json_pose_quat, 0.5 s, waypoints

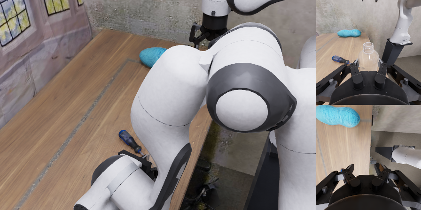R 325 -249 314, -1 -1 -100, -100 -3 1, 85. L 395 85 112, -18 -89 -41, -98 19 2, 58. Camera 171 668 926, 26 -69 -68, -94 -35 0
{"right": {"position": [0.325, -0.249, 0.314], "rotation": [0.008, 0.719, -0.695, 0.001], "gripper": 0.085}, "left": {"position": [0.395, 0.085, 0.112], "rotation": [0.423, 0.540, -0.643, 0.340], "gripper": 0.058}}

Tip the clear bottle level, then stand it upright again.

{"left": {"position": [0.401, 0.084, 0.105], "rotation": [0.418, 0.541, -0.642, 0.347], "gripper": 0.018}}
